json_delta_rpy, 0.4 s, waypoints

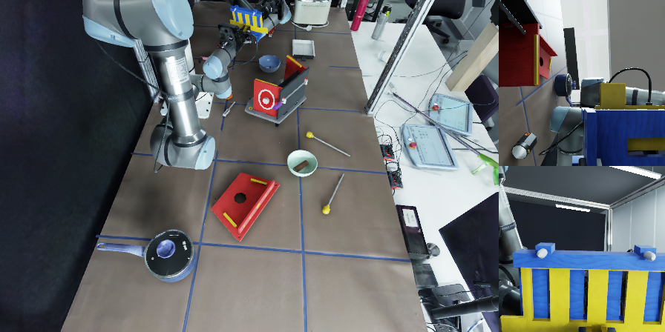R 310 65 386, 37 93 5, 93 -37 4, 22. L 343 111 369, -27 -94 -18, -9 -16 98, 9. Camera 404 -1125 1024, -3 57 -82, 100 7 1

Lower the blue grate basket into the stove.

{"right": {"position": {"x": -3.8, "y": 2.2, "z": 0.0}, "grip": 0.00}, "left": {"position": {"x": 0.0, "y": 0.0, "z": 0.2}, "grip": 0.00}}
